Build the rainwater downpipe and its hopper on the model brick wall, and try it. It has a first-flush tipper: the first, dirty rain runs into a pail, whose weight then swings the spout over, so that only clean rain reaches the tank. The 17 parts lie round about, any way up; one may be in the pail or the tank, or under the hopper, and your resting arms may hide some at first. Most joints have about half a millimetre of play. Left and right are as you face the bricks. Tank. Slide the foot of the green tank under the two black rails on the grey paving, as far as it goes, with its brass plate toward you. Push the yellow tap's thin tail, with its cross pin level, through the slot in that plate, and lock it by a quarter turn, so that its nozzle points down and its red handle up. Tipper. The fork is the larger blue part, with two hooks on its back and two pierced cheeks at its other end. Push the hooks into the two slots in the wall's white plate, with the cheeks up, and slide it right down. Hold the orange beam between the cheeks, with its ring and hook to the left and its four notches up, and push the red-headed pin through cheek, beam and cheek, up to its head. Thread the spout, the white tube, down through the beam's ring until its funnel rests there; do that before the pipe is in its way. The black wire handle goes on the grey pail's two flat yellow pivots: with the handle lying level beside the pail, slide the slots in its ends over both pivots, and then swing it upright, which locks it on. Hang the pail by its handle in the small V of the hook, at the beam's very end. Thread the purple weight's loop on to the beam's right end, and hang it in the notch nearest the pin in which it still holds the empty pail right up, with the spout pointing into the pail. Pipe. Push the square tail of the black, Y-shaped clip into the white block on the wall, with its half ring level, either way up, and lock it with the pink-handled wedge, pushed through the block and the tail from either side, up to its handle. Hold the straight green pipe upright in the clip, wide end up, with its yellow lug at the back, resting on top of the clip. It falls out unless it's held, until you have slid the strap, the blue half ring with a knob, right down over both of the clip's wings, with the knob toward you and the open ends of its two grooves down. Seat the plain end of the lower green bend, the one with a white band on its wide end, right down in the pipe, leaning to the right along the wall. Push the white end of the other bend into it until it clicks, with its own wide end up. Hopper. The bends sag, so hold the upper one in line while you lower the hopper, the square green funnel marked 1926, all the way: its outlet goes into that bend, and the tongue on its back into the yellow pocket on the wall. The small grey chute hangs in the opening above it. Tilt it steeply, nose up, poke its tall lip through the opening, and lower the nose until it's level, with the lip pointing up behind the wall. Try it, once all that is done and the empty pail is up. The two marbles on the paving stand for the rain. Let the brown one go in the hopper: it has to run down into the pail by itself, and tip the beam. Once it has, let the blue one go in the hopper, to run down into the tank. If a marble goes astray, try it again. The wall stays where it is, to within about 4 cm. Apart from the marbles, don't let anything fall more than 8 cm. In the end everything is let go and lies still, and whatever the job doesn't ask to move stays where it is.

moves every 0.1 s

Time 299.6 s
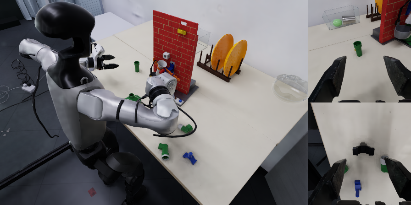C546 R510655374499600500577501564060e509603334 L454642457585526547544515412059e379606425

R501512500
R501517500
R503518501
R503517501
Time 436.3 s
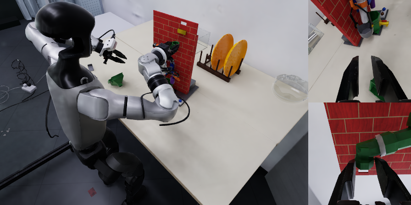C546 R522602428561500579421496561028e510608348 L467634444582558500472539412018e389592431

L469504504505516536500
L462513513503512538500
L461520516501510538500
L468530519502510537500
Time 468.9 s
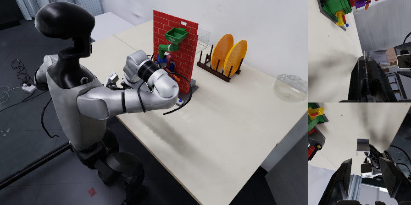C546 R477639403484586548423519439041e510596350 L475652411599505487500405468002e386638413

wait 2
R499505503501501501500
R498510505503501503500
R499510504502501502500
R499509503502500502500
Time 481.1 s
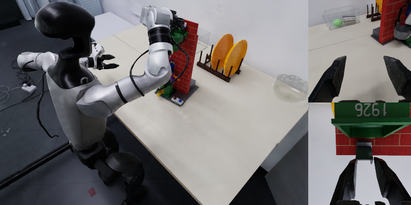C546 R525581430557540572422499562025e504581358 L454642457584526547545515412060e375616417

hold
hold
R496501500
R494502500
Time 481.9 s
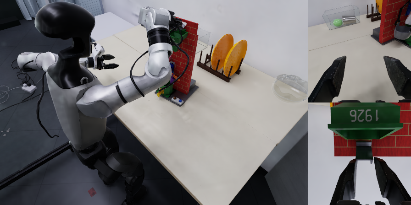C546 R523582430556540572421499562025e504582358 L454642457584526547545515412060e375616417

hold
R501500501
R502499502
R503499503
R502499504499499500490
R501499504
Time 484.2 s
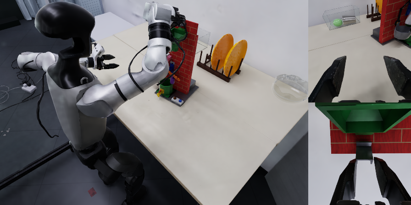C546 R526580433555541573421498561025e502579361 L454642457584526547545515412060e375616417

R499500499507500495490
R499499499508500493490
R499499499509500492490
R499499499510500491490
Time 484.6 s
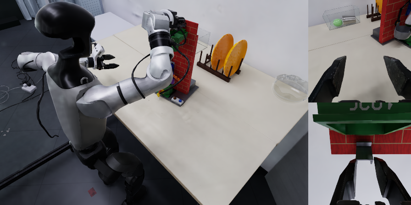C546 R526581433558531576421499561025e506584358 L454642457584526547545515412060e375616417

R499499499511500491490
R499499499511501491490
R498499498512500490490
R498499498513500490490
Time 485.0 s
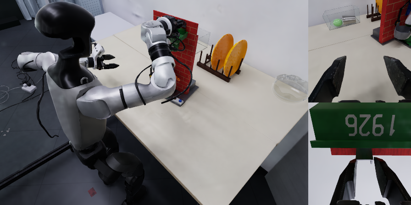C546 R526582433561513579421499561025e508591355 L454642457584526547545515412060e375616417

R498499497514500489490
R498499497514500489490
R498499497512500491490
R498499498509500493490
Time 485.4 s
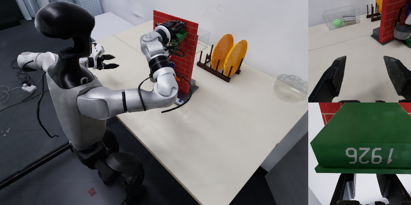C546 R525583432561495579421499561025e510598353 L454642457584526547545515412060e375616417

R498499498508500494490
R499500498508500494490
R499499499506500496490
R499498499503500498490
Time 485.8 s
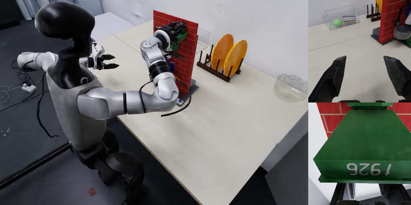C546 R525584432561486578421499561025e510601352 L454642457584526547545515412060e375616417

R499498500
R499498500
R499498500
hold
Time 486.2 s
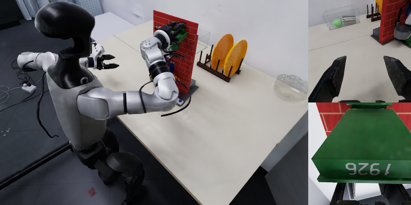C546 R525583432560486578421499561025e510601352 L454642457584526547545515412060e375616417

hold
hold
R500499499501500500514
R500500499500500500508
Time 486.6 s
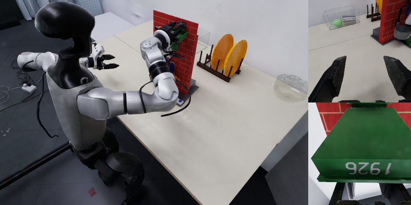C546 R525583432560485578421499561030e510601352 L454642457584526547545515412060e375616417

R500500500500500499505
hold
hold
hold
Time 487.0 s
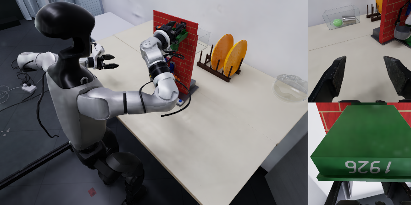C546 R525583432560484578421499561033e510601352 L454642457584526547545515412060e375616417

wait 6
R494502492
R489504485500500501500
R485502478498498504500
R485498476497496506500
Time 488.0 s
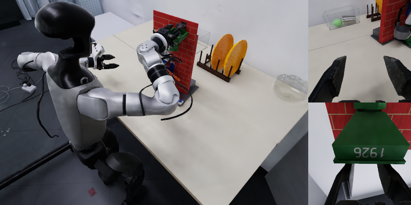C546 R522584427560486578421499561033e511601349 L454642457584526547545515412060e375616417

R491494476494493511500
R495490478491490516500
R492494481487488523494
R486502484485486528494
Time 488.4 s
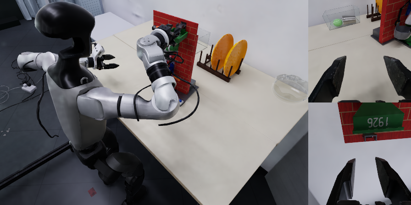C546 R520581418553507585416491553029e509593338 L454642457584526547545515412060e375616417

R478516488481485532500
R474525491479485533500
R472534494475487532500
R475541495471490530500
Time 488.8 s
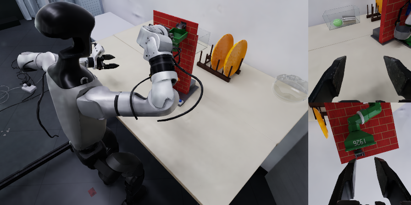C546 R512588415531544584415473545027e508588338 L454642457584526547545515412060e375616417

R481550496466493524500
R488555495463496519500
R502561493462501510500
R513564491462503502500
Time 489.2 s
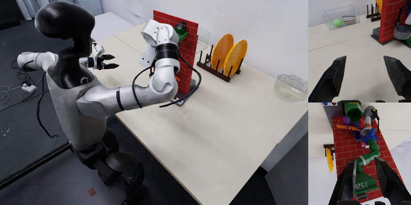C546 R509607413518580558418480553027e508586348 L454642457584526547545515412060e375616417

R523564490466505495500
R526562490471505492500
R527563492478504491500
R525563494484502492500e502520514
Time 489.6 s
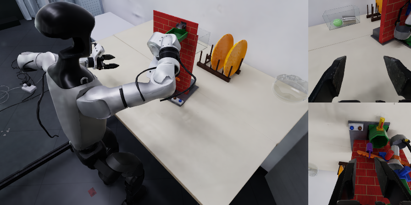C546 R517630411526592528420505559027e508592357 L454642457584526547545515412060e375616417

R520562500493501494500e503526506
R517562504500501495500
R511558509508501497500
R508549514515500498500
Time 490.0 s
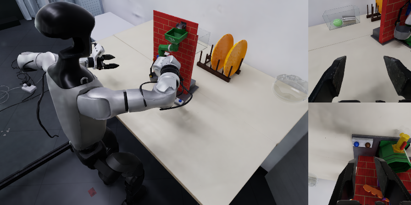C546 R522654411530592527421508561027e509604357 L454642457584526547545515412060e375616417

R505535515515500499500
R505523513513500499500
R503509509508500500500
R500503506504500500500
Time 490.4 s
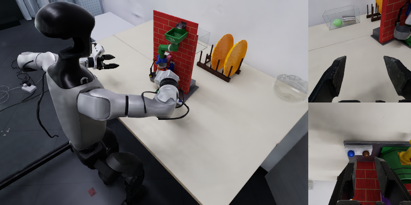C546 R524663414531588538421501562027e509611354 L454642457584526547545515412060e375616417

R499499504
R498499502
R498499502
R498499501
R498500501
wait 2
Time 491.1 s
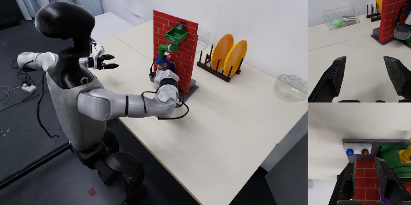C546 R524663415531587538421501562027e509611354 L454642457584526547545515412060e375616417

hold
hold
hold
R501503502
R502507504
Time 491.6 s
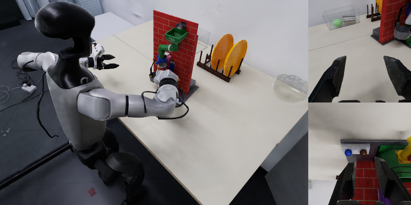C546 R523663415530587539421500562027e509611354 L454642457584526547545515412060e375616417

R503507503
R505508501
R504508501
R504509501500499500500
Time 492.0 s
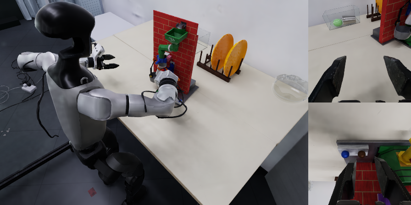C546 R523665417530587539421499561027e509612356 L454642457584526547545515412060e375616417

R505509501
R505509501
R504509501
R504506500
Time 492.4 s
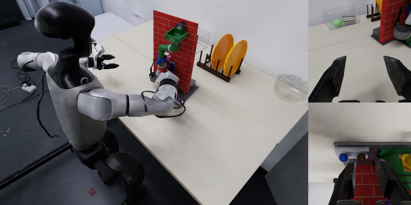C546 R524667418529587540421498561027e508613357 L454642457584526547545515412060e375616417

R503504499
R502502498
R501502498
R501502498
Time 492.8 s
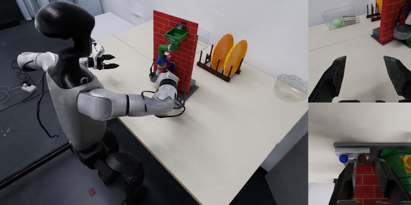C546 R525668418529587540421499561027e508613357 L454642457584526547545515412060e375616417

R502501498
hold
hold
hold
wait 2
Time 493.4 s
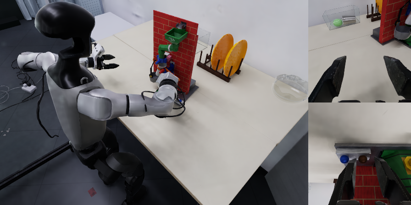C546 R525668418529587540421499561027e508613357 L454642457584526547545515412060e375616417

R500500500500500500473
R500500500500500500473
R499500501500500500487
R499500501500500500487
R499500501500500500487
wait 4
R500491501
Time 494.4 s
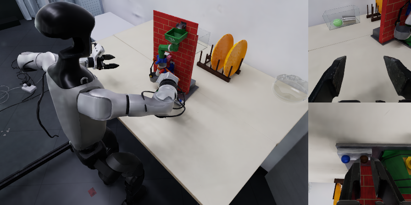C546 R525668418530587539421500561014e508613357 L454642457584526547545515412060e375616417

R500482500
R500475500
R502474499500501499490
R500483500
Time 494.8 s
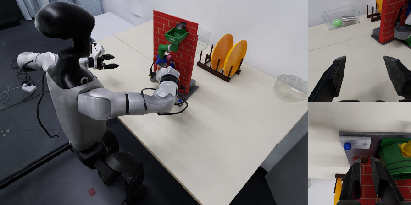C546 R525662418531587539421501561014e509610357 L454642457584526547545515412060e375616417

R500492500
R501496500
R501496500
R501496500
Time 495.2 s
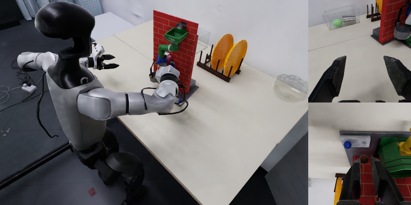C546 R525660417531587538421501561014e509609357 L454642457584526547545515412060e375616417

R501496500
R501497500
R501498500
hold
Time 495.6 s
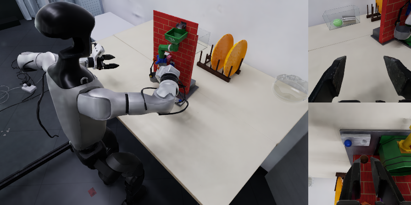C546 R525660418531587539421501561014e509609357 L454642457584526547545515412060e375616417

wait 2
R497493494497501503490
R494486487493502505490
R488476479488504509490
R485471473485505511490
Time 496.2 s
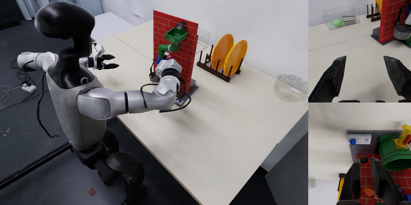C546 R524654414529590532422502563014e509605357 L454642457584526547545515412060e375616417

R483462472486505512490
R482457473487504512490
R482451479492503510490
R484447485497502508490
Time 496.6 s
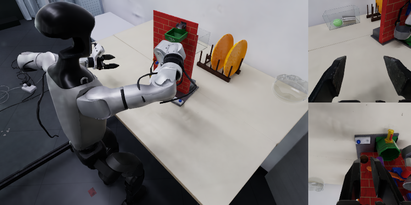C546 R519637406520596518426503567014e509594356 L454642457584526547545515412060e375616417

R487444493502500504490
R488443498506498501490e489465495
R491443503509496496490e487466495
R494444505510496493490
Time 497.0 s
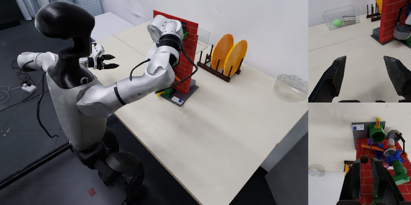C546 R515610406523593529423499564014e504580354 L454642457584526547545515412060e375616417

R496447510512495490490
R498444513514495486490
R500443518518496482490
R505443522520498479490e484480502
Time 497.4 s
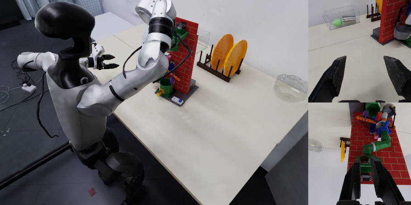C546 R513588411536579550419501558014e500572354 L454642457584526547545515412060e375616417

R509466526518502484490e491490502
R514488527514505490490
R515510524508505497490
R513515519504504499490
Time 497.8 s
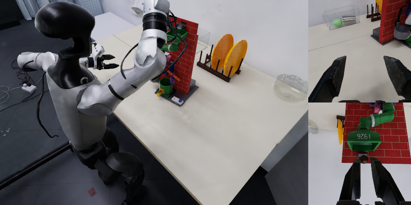C546 R516583420546565560420500560014e499571355 L454642457584526547545515412060e375616417

R512517515
R512517514
R513516514
R514515513
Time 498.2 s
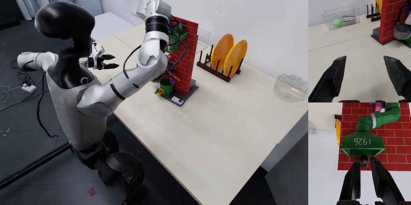C546 R518588424546565561420500561014e500573358 L454642457584526547545515412060e375616417

R511511508
R507507503
R504504501
R503504501
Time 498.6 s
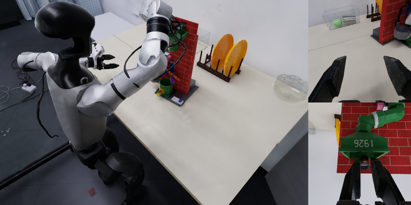C546 R520589426547564561421500561014e500574359 L454642457584526547545515412060e375616417

R503504501
R503504501
R503504500
R502503500
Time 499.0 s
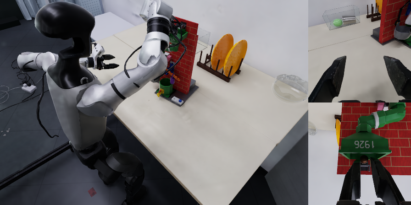C546 R521590426547565560421500561014e500575359 L454642457584526547545515412060e375616417

R501502500
hold
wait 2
R500500500500500500514
R500500500500500500510
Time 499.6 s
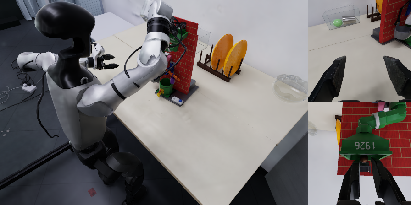C546 R521590426547565560421500562016e500575359 L454642457584526547545515412060e375616417

R500500500500500500506
hold
hold
hold
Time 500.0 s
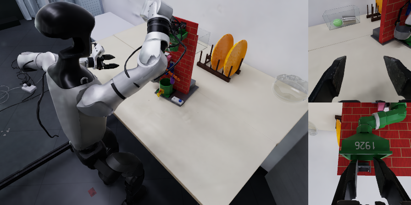C546 R521590426547565560421500562023e500575359 L454642457584526547545515412060e375616417

hold
hold
hold
hold
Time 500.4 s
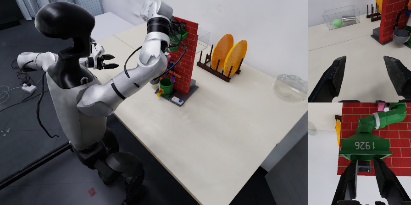C546 R521590426547565560421500562023e500575359 L454642457584526547545515412060e375616417

hold
hold
hold
hold
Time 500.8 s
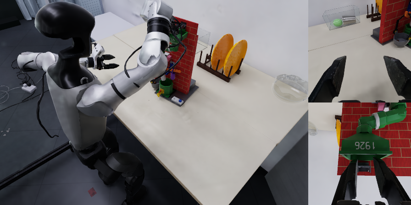C546 R521590426547565560421500562023e500575359 L454642457584526547545515412060e375616417

hold
hold
hold
hold
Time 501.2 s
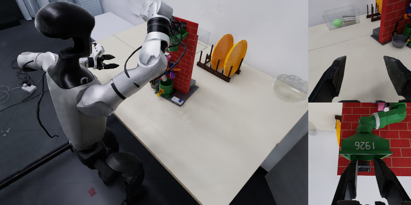C546 R521590426547565560421500562023e500575359 L454642457584526547545515412060e375616417

hold
hold
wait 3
R495494494
R490487487
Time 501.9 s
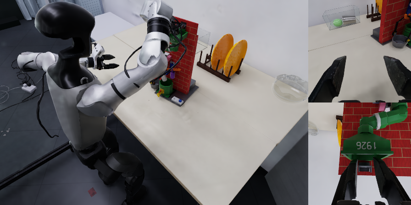C546 R521590425548565559422501562023e500574358 L454642457584526547545515412060e375616417

R483483482500500499500
R481484480500501499500
R480497479499505497500
R481508478498508495500
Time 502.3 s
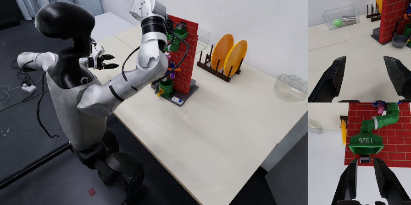C546 R515586418552563557425504566023e500572353 L454642457584526547545515412060e375616417

R487532475492509498500
R494551473488509502500e505505482
R504564479485505508500e507509488
R510568487484502511500
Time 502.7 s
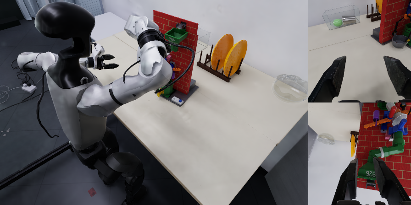C546 R514603409554573542430511571023e503575348 L454642457584526547545515412060e375616417

R516569498486499514500
R521565504489498514500
R523562507492499514500
R524560506494501513500
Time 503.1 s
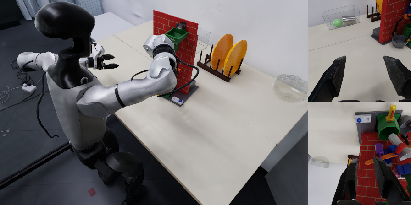C546 R520628410538587531427507568023e507584352 L454642457584526547545515412060e375616417

R523561504495505512500
R522561502496507511500
R519558502498510508500
R518554502499511506500
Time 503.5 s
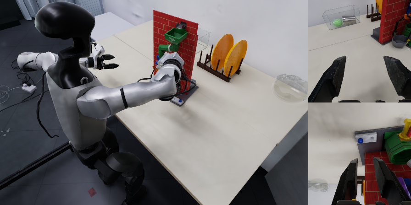C546 R526649410528593523432502573023e508594358 L454642457584526547545515412060e375616417

R514541503500510503500
R512530503500509501500
R508514502501505500500
R505504501
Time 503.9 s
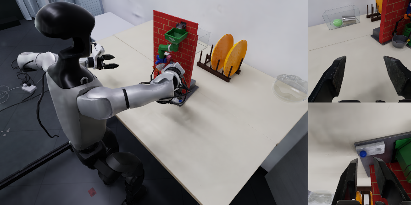C546 R529663411526594520439501579023e508602362 L454642457584526547545515412060e375616417

R503498500
R502498500
R502498500
R502498500
R502498500
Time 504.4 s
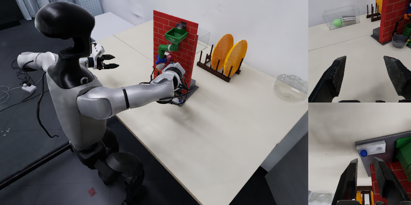C546 R529663411527594520439500580023e508602362 L454642457584526547545515412060e375616417

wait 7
R501505501
R502509503
R502509502
R501510501
